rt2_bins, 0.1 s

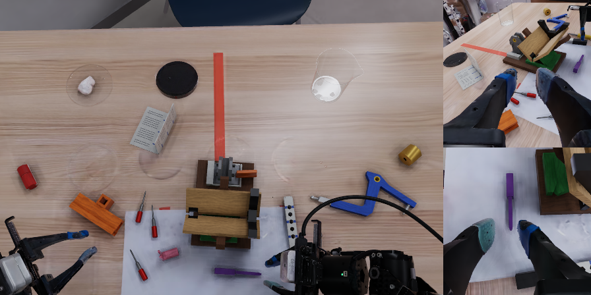R 177 -75 51, 9 79 -60, 99 -13 -2, 22. L 222 191 151, 48 -87 -11, -88 -46 -14, 19. Camera 125 2 814, 33 -1 -94, -3 -100 0

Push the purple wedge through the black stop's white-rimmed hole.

0 127 130 126 128 128 130 197 128 128 128 128 128 128 203
